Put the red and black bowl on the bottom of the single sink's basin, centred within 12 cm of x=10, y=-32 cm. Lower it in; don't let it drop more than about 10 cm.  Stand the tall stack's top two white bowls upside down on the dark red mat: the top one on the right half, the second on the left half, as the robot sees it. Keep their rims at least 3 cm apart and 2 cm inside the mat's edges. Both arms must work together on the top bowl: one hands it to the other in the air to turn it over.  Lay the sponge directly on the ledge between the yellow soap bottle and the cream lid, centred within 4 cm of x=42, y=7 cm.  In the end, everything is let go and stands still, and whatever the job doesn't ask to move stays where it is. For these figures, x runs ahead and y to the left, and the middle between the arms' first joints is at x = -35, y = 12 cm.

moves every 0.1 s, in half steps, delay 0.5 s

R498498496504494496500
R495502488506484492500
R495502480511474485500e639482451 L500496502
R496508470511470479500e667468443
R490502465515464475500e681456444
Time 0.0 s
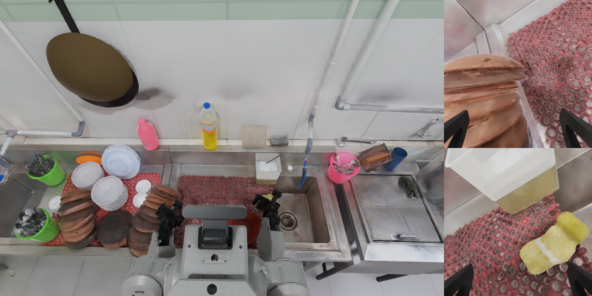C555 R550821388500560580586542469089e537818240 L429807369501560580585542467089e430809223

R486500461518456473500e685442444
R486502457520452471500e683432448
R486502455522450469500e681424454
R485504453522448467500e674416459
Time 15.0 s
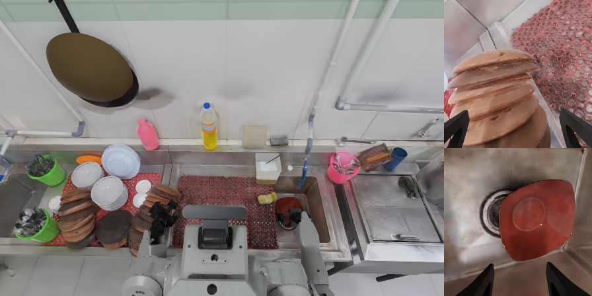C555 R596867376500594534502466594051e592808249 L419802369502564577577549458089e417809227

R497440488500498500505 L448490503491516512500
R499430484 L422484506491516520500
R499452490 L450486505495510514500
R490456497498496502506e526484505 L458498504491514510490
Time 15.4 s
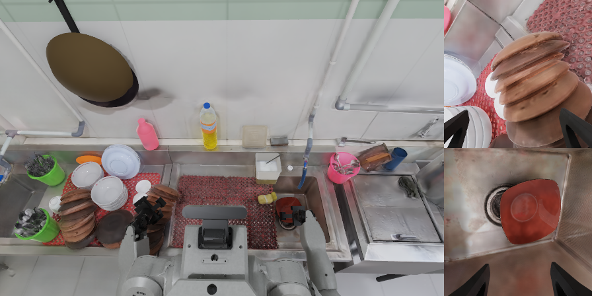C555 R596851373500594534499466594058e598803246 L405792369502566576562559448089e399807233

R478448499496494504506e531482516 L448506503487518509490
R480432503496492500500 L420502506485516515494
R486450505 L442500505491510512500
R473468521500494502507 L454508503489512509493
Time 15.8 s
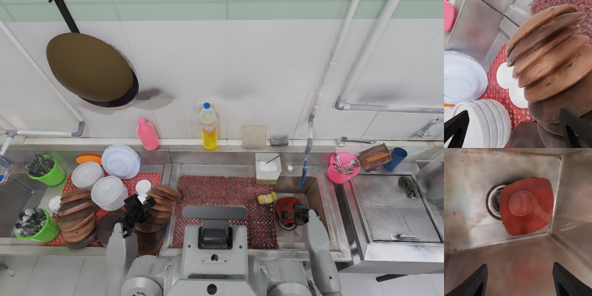C555 R596839371500594535499465594062e602800244 L393789370502569572551561440089e390805236

R454480532498492506507e533488550 L448518501485516509493
R444478539496490508500e541482564 L426520502483516511500
R472476531498492502500 L440510505489510509500
R478484539498496502500 L450516503488510507492
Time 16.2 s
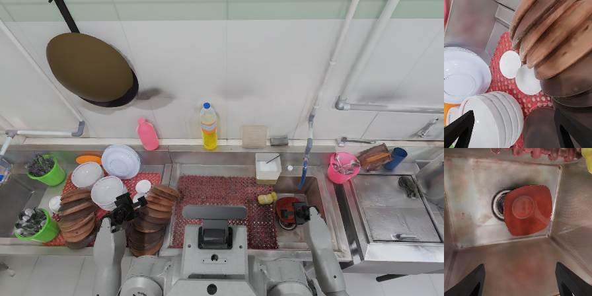C555 R592830369497595531496469595067e606798246 L382789371504574567540560431079e380800239

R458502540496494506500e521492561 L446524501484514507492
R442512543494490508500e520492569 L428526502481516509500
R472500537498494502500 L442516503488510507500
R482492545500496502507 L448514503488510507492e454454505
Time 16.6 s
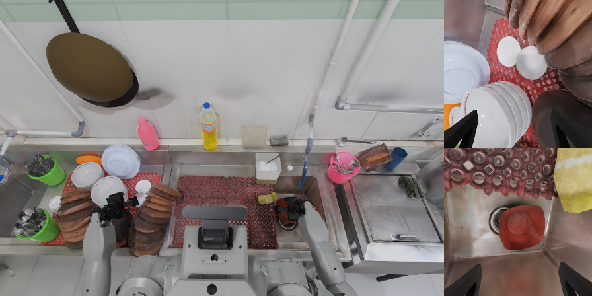C555 R582826374490595528492471595073e611796255 L370791372505580560529556423072e371795241

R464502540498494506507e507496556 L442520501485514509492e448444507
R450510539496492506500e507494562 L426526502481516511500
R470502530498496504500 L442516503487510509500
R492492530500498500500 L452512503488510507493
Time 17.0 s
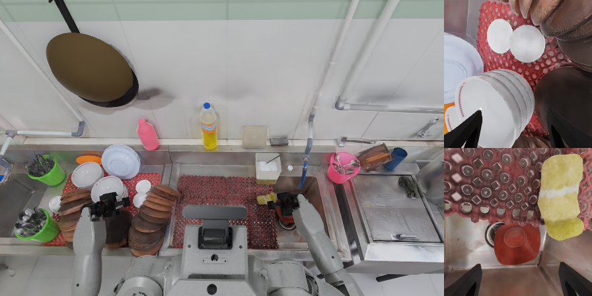C555 R572827379485596524488474596073e614795265 L359795372506585552519550415064e364789244

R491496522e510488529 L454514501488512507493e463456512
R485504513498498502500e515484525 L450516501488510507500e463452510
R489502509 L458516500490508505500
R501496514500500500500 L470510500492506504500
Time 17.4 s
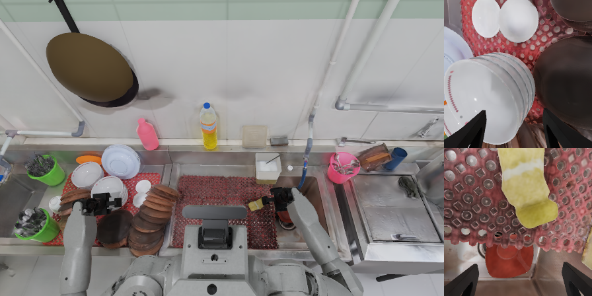C555 R564829386480596520484477596080e614795275 L348799373505590543508542410055e355781246

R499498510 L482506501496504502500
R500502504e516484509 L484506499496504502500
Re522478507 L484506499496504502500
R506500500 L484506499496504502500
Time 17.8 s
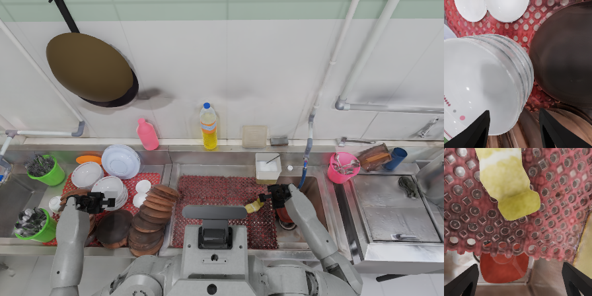C555 R561829389478596519483477596080e615794280 L339801373504593535500535406048e349774249

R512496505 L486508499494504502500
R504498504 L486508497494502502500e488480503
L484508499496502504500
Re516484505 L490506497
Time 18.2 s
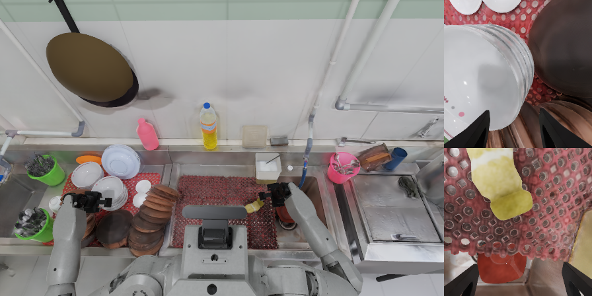C555 R559829390477596518483478596080e616793282 L334802374503594533496533406048e347771250

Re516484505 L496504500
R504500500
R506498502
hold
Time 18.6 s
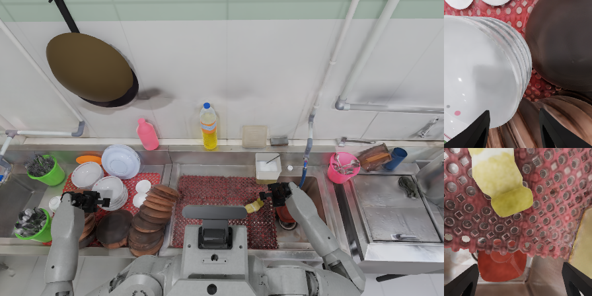C555 R561828391478596519483477596080e618791283 L332803374503595530494530405048e345769251

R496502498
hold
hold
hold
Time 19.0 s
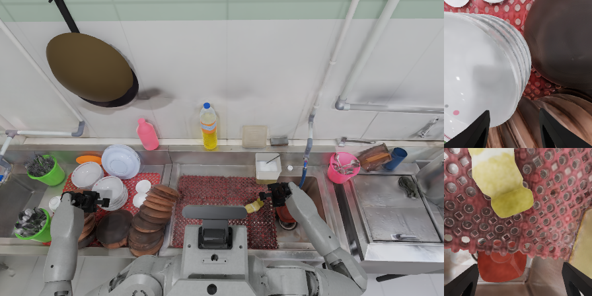C555 R561828391478596519483477596080e619790283 L331803374502595530494530405048e345768251

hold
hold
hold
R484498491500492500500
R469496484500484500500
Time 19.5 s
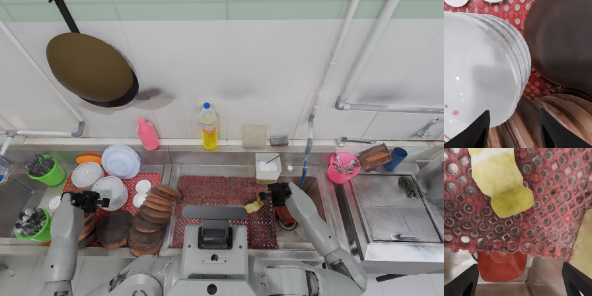C555 R561829391478596519483477596080e619790283 L331803374502595530494530405048e345768251

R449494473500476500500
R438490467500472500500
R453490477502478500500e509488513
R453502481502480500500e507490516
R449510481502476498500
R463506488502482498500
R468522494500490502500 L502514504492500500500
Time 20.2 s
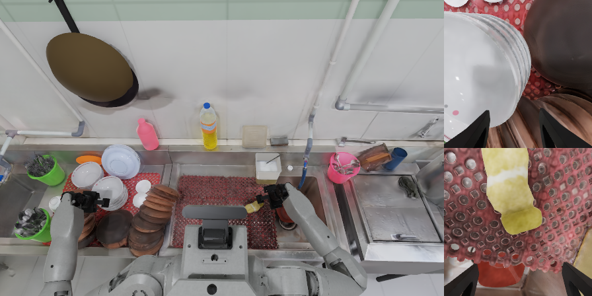C555 R553828386476596515470478593080e620789284 L331803374502595530494530405048e345768251

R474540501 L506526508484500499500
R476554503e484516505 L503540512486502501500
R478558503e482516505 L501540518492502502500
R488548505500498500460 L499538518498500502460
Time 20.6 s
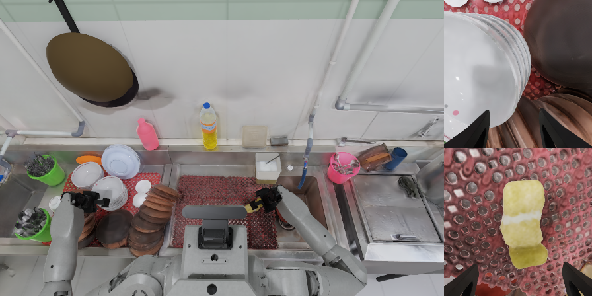C555 R545830382475596513459478588080e620789286 L331803374502595530494530405048e344768252

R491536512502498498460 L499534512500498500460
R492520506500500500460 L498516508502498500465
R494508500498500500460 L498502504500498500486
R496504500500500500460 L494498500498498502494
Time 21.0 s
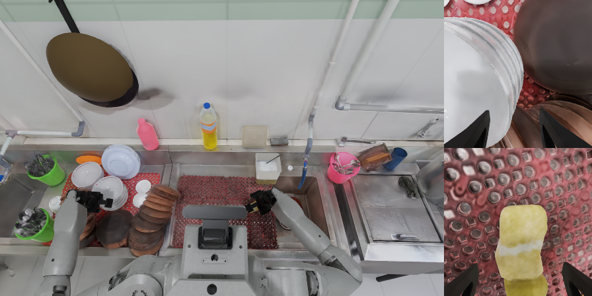C555 R539838381474596512456477587080e617792287 L332811374503598521492521403048e342765255

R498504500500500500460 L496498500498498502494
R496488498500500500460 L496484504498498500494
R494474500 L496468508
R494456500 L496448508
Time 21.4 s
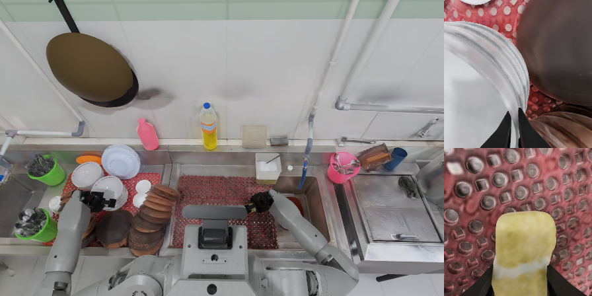C555 R538843383474596512455477586045e615794288 L333817377503598521492521403006e341764257

R492444502 L495432512
R494446506 L497436514506500502494e488476503
R498458508 L507450516506502500494e488474503
R500480502 L507472510
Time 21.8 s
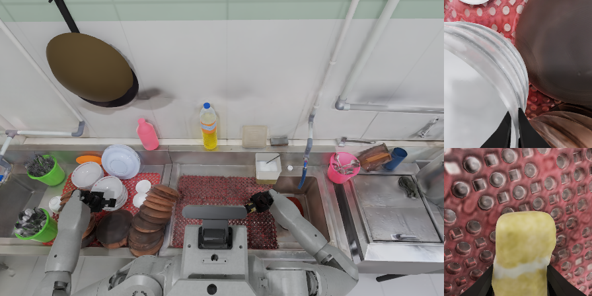C555 R538842383475596512456478587045e615794288 L333816376503598519493519402006e341764258

R500492500e510490507 L506490504
Re510490505 L504492506
R504498502 L504492508
R502496502 L504490508
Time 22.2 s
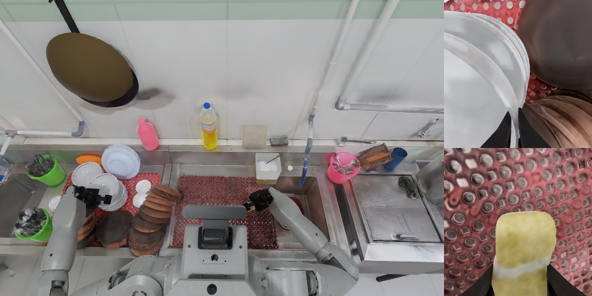C555 R536833383474596512456477587045e615793290 L331805377502598519494519402006e340762259

L504492508
L502492506
L500494504
L500496502
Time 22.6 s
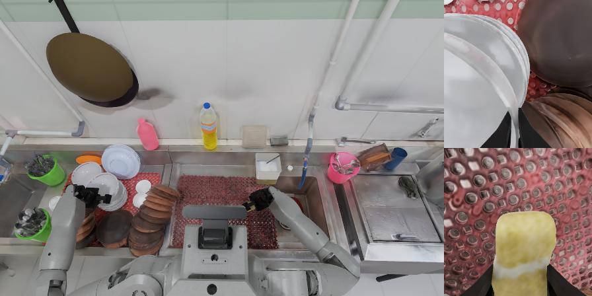C555 R536833382474596511456478587045e616792291 L331806376502598518493518402006e339760259

hold
hold
hold
R491480512502502500490 L510488507502500492494
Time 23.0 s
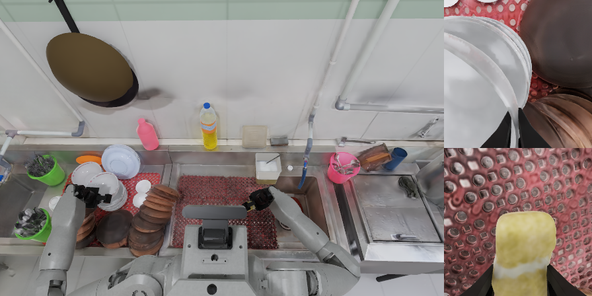C555 R536833382474596512456478587045e616791291 L332805377502598519493519402006e339760259

R483462519502506502490 L519478511505498484494
R472442529504510502490 L525468513505498478494
R466434534504510502490 L525466513505498476494e494488508
R466436532504510502490e495488554 L525468513503498476494e492482506
R466434534506510502490e501478558 L525468513503498478494
R472432535506510502490 L525472511503498476494
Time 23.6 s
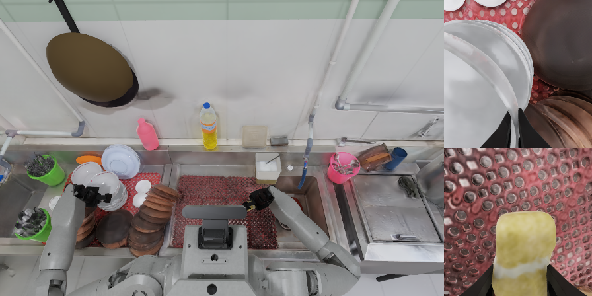C555 R536831383475596512457478587045e616791292 L333804378506598520494520402006e339760259

R476430539506510502490 L527468514505496474494
R481458525504506500490 L516480509503498484494e494484502
R473462527504504502490e501474548 L520480507501498484494e490478501
R472458537502508502490e503464560 L528478508501500480494
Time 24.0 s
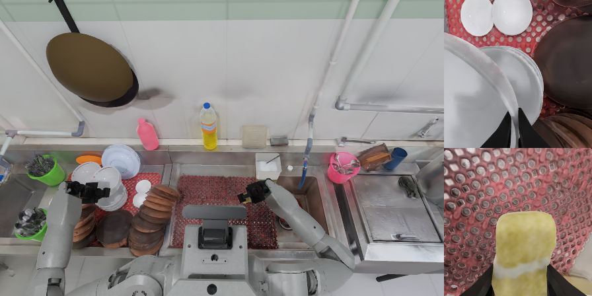C555 R530819389474595516464476590045e613792301 L339796381522595524499525403006e338759261

R473446549502510502490e494464570 L536474508501500474494
R489448549508508500490 L520484507501500484494
R485458549506504500490 L526482507501500484494e494486506
R477472549502504500490 L540480508499500478494e492482506
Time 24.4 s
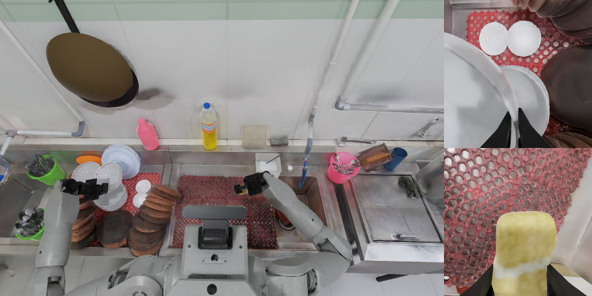C555 R526808395475594521470472591045e612789310 L344790384535590528505528404006e338759262

R465470556502504502490e478472565 L550476509497502474494
R476474543e495466548 L530488504497502486494
R487470553504504500490 L534486504497502486494
R490472568504506500490 L550482505495504480494
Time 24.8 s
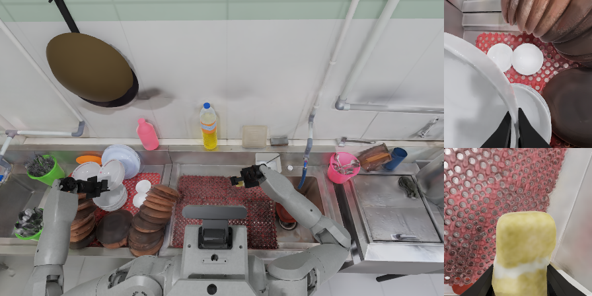C555 R522799403475594525475469592045e611783320 L350786385546584529510528404006e337757263

R482478575 L566478506495506474494
R476488541e484478537 L540484502497504484494
R480492543502500502490e490472538 L540482504497504484494e494482508
R489490557 L554482505495504480494e491478512
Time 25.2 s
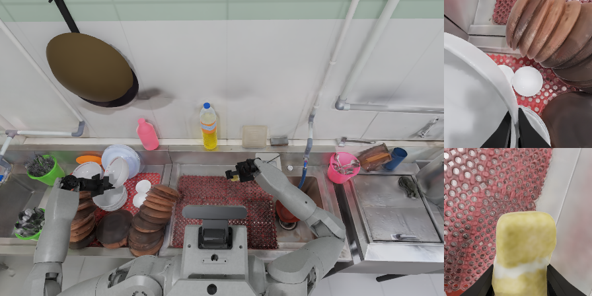C555 R517794411475593526477468592045e606780330 L358782387558577528514524404006e336755265

R492486582506502500490 L568484502493506476494
R487488553 L542494496495506486494
R480494545 L542490500495504484494
R479494555e472476541 L554482505495504480494
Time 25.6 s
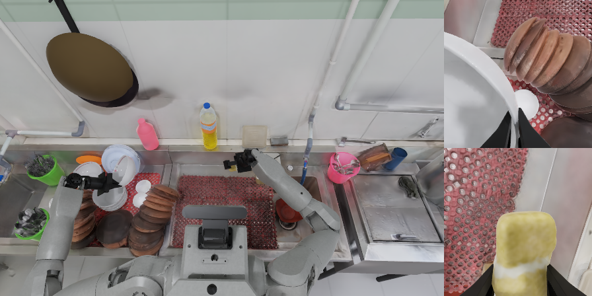C555 R513793421474593527479468592045e602777337 L367779388568569525515520403006e336755267

R478496575502500500490e463472548 L570476506493506474494
R485488549 L544482500497506484494
R485484551 L542482502497506484494
R481494557502500500490 L554480505495506480494
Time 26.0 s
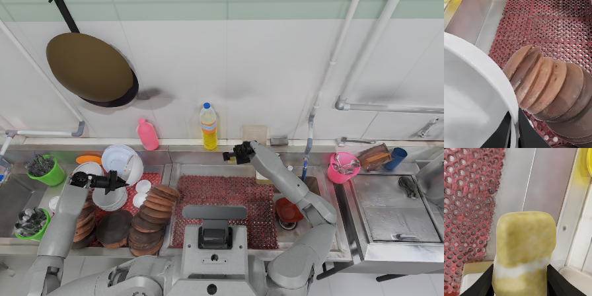C555 R512790433474592530480465591045e598773344 L378777388577560520515514402006e335752270

R480498575 L568478504493508476494
R480500545 L542484498497506486494
R480510541 L544478502499506484494
R481528549502498502490 L560478505495506476494
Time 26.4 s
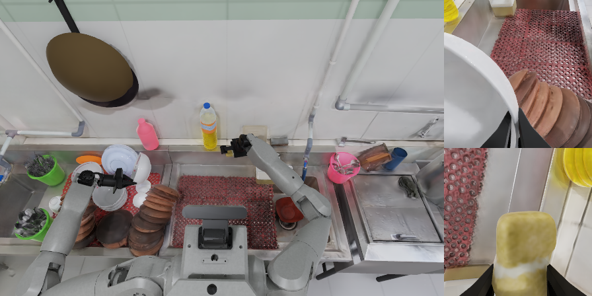C555 R510790444475592531480464591045e593770350 L388775389585551516514508401006e334751272

R489540559 L572480502493508474494
R486542537 L558480499497508480494e505508526
R487526513 L540472506501506484494e509522521
R493526510 L540470508501506484494
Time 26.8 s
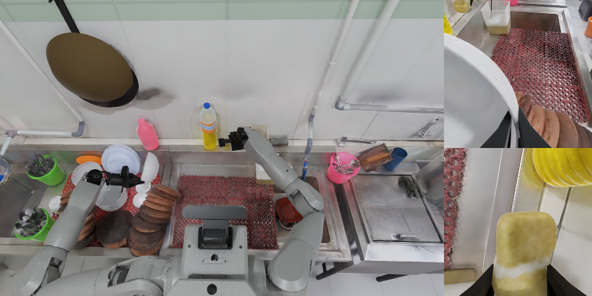C555 R506789455474591532480463591045e585769356 L399772390591539512512502401006e333748277

R496518506 L536480502499506484494
R494526508 L548482501497506482494
R496526506 L564480501495508476494
R496524504 L578478498494510472494
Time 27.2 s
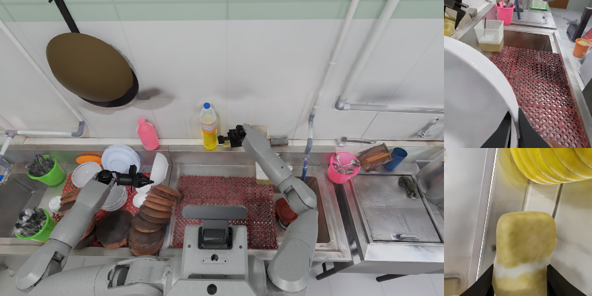C555 R506797464474591532482463591045e580769358 L410772390596528506508495400006e333747281

R496522500 L580476500494510470494
R496518498500498500520 L578476500494512470494e554594531
R496514496498498500520 L578478500494512470494e558592531
R496508498498500500518 L578480498494512470494
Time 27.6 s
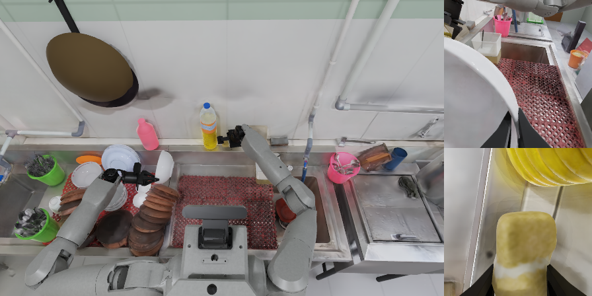C555 R505798465474591533481462591045e578769358 L418770391598520504506491401006e336754285

R500494494 L580486496492512470494
R501484490 L572484498493510474494
R505482490 L560482499495508476494
R504488494 L538484498497508482494e541544514
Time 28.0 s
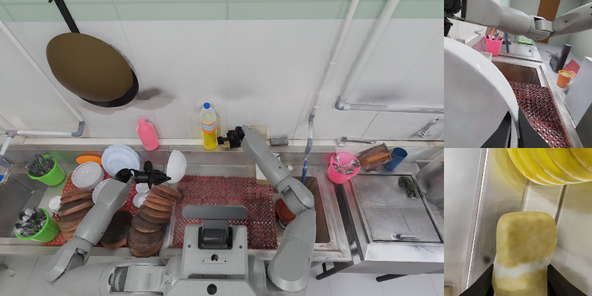C555 R505801466473590533481461590053e577770358 L433768392600503498499485401006e344769290

R508484494 L526488495499506486494e534534510
R509478490 L522492495499506488494
R509474490e520484501 L520492493499506490494
R506476494 L518492495499506490494
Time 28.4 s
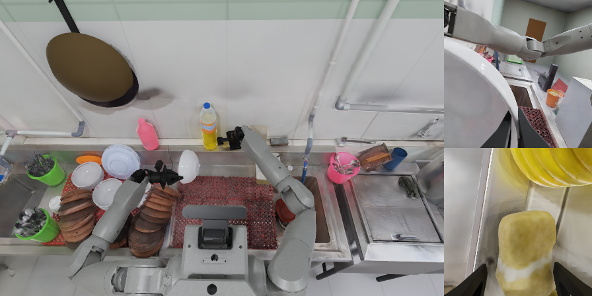C555 R505800465474591532481462591063e578770358 L448767392599487493491480403006e354783295

R510480497 L514490495499504490494
R504492496 L508492494500504492494
R502494494 L504494492500504494494
R502492494 L502494492502504496494
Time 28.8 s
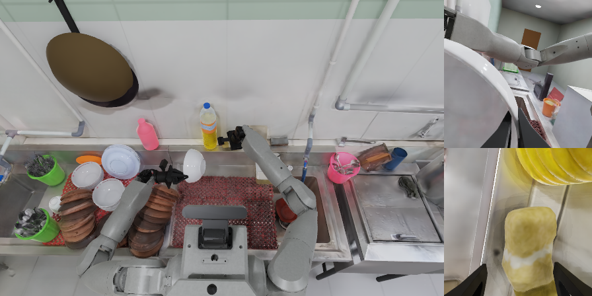C555 R506797463474591532481463591063e580769358 L453766392598480492487478403006e359788297

R504488494 L500494492502504496494
R506488494 L500494492502504496494
R504494496 L500494492500504496494
L502496494
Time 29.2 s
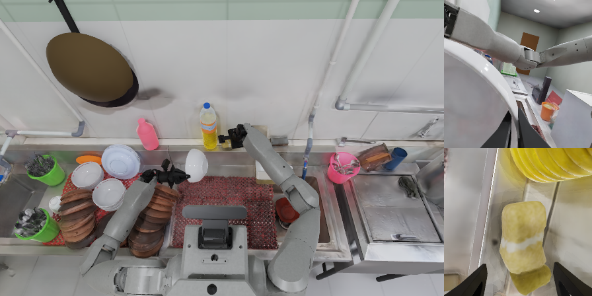C555 R507793463474591533481462591063e582767358 L455766393597478491486477404006e361790298

L502498496
L500498496
hold
hold
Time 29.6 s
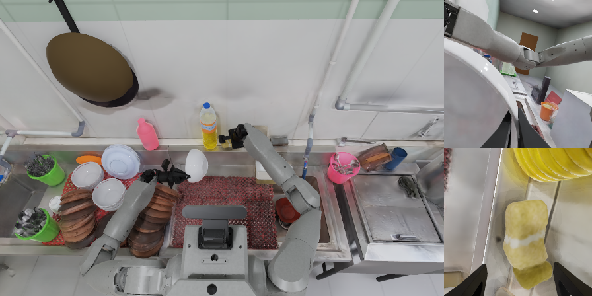C555 R508792461474591532481463591063e583767358 L455765392597477491485478404006e361790298

hold
hold
R495494488506494502500
R491488475510488507500
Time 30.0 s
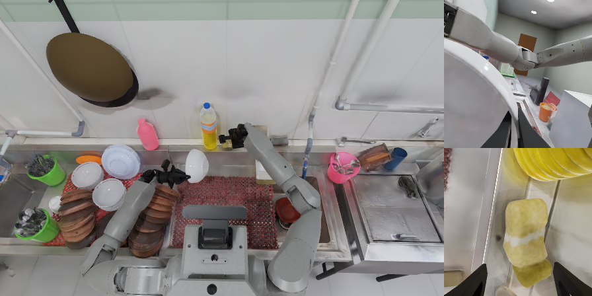C555 R508791461474591532481463591063e584767357 L455765392597476490484478404006e362790298

R488478457517482513505
R493482446519480515505
R493488436519476515505
R492486435521474515500
R488480435523474515505
R488478435521476515500
R488480435521476515505
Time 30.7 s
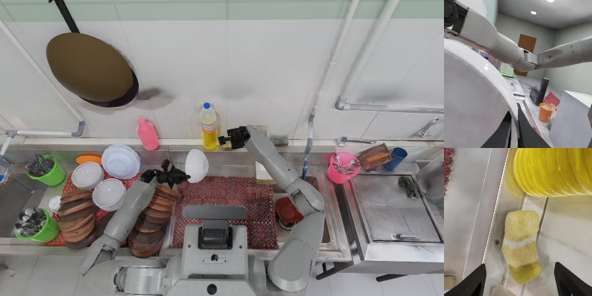C555 R505785457465585538476452585066e588769354 L455765392597476490484478404006e362790298

R488482435521476515500
R490480435521476515505
R490482435521476515500
R488478435521474517500
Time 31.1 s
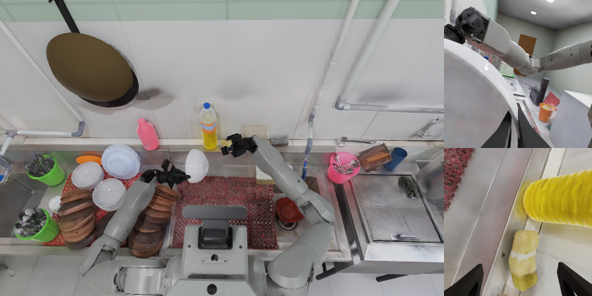C555 R502780445448574543469437571072e598774344 L455765392597476490484478404006e362790298

R488480435521474517500
R488480435521476515505
R488480435521476515505
R486478435523476515506
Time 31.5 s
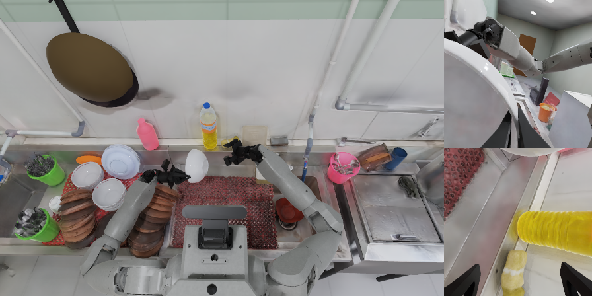C555 R499774432433560544466423553077e606777334 L455765392597476490484478404006e362790298

R487476437523476515500
R486478435521474515505
R485480437521476515500
R490490461514486509500
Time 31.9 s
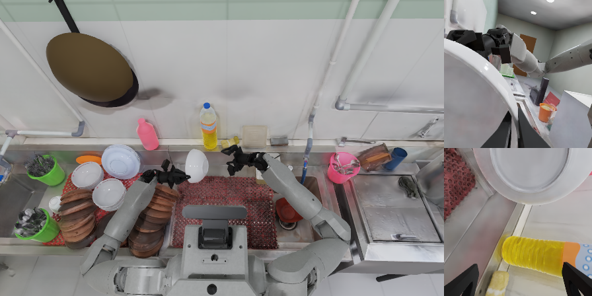C555 R495768420419544538469411534081e612778325 L455765392597476490484478404006e362790298

R477502481506492504500
R464504492506494502500
R458500492506492504500
R462498492504494504500
